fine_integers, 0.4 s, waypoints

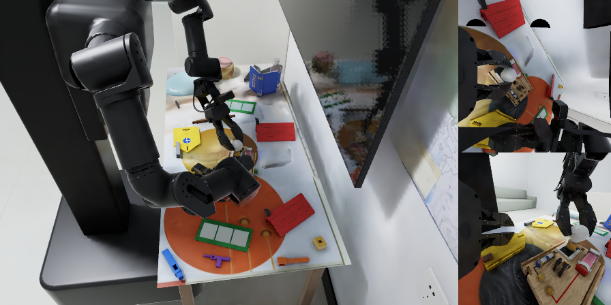R 154 -28 60, -49 74 -47, 38 -31 -87, 17. L 311 75 82, 45 -52 -73, -76 -65 0, 43. Camera 194 -895 1032, 7 70 -71, 100 -9 0
15434,-2784,6036,-19315,-7401,2740,1670,31085,7532,8226,24231,-11064,9601,4264

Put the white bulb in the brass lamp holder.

15414,-2790,6034,-19312,-7401,2743,1660,31203,7638,7868,24312,-10985,9505,0
